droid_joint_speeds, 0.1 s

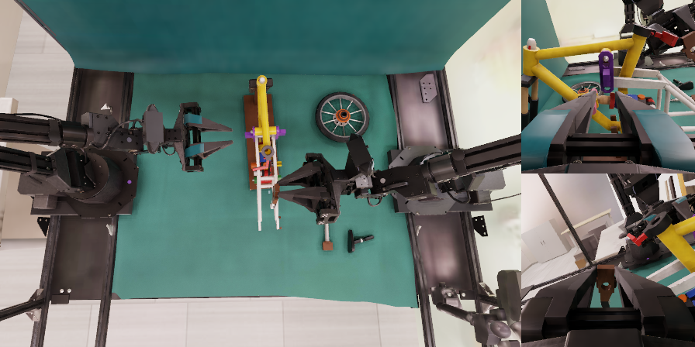R joints 10 -4 54 9 -55 19, -59 -29 252, -6 100 8, 91 9 -40, 19. L joints 17 -12 64 18 -55 -3, 65 89 228, 5 -100 3, -99 -6 -14, 21. Camera -150 25 793, 22 -2 -97, 0 -100 2

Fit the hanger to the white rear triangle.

[-0.03, 0.08, 0.23, -0.01, -0.42, 0.69, 1.00, 0.00, 0.00, 0.00, 0.00, 0.00, 0.00, 0.66]
